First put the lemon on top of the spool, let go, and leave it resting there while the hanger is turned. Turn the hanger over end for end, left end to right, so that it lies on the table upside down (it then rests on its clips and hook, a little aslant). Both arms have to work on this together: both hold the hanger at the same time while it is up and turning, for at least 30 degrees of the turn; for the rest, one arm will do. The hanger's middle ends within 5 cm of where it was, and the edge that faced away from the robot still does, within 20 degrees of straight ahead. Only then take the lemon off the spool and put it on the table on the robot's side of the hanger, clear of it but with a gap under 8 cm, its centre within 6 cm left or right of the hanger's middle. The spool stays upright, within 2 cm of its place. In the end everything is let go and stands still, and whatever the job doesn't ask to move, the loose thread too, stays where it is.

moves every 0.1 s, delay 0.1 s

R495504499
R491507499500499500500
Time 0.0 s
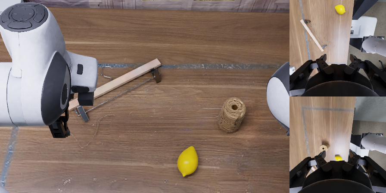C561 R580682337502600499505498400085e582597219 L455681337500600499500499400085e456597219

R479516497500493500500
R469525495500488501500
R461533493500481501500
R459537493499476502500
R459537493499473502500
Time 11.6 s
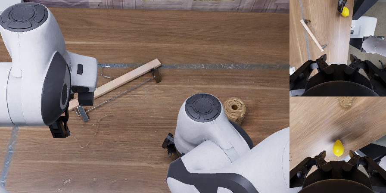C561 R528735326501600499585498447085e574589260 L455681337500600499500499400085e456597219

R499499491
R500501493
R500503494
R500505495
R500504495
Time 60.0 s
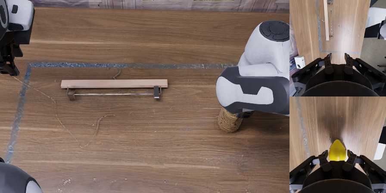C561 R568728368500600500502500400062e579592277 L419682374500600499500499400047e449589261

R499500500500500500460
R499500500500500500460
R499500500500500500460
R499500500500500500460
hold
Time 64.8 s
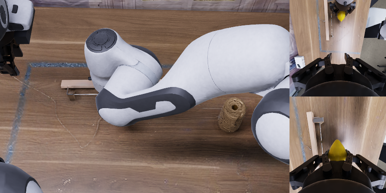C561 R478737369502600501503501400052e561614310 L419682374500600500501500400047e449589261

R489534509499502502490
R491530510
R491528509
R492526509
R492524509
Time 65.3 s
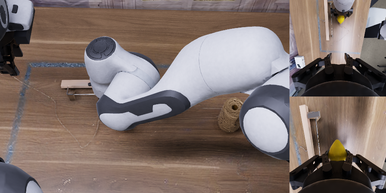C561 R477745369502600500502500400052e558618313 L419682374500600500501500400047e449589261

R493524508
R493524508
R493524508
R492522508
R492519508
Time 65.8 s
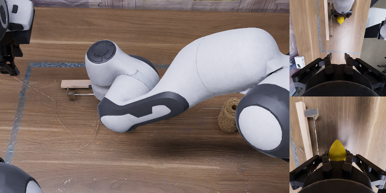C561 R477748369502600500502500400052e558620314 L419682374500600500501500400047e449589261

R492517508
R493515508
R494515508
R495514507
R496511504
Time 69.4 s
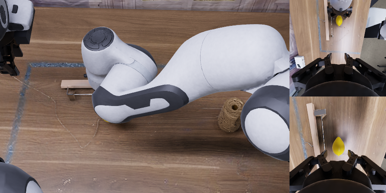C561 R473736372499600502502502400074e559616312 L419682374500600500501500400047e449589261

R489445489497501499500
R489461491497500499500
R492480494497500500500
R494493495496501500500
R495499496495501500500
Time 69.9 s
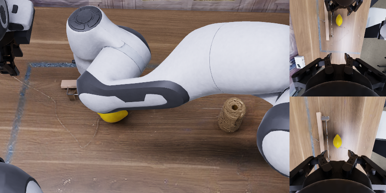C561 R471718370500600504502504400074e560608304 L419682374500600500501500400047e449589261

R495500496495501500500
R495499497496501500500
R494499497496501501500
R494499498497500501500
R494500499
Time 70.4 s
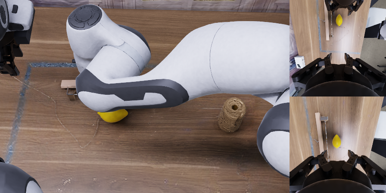C561 R471717369500600501501501400074e560608304 L419682374500600500501500400047e449589261

R495501499
R496503500
R497504500
R499503501
R500502501
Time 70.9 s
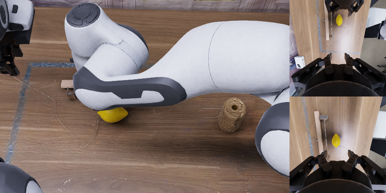C561 R470717369500600500502500400074e559609304 L419682374500600500501500400047e449589261

hold
hold
hold
hold
hold
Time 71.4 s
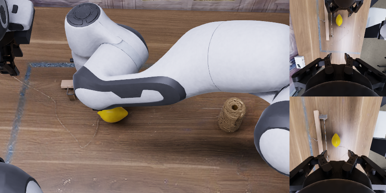C561 R469718369499600499502499400074e559609305 L419682374500600500501500400047e449589261

hold
hold
hold
hold
hold
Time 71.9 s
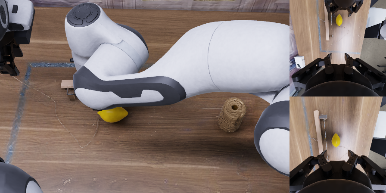C561 R469718369499600499502499400074e559609305 L419682374500600500501500400047e449589261

hold
hold
hold
hold
hold
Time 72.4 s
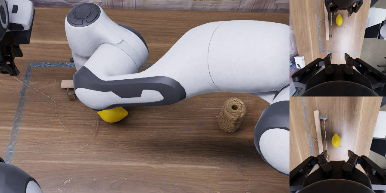C561 R469718369499600499502499400074e559609305 L419682374500600500501500400047e449589261

done
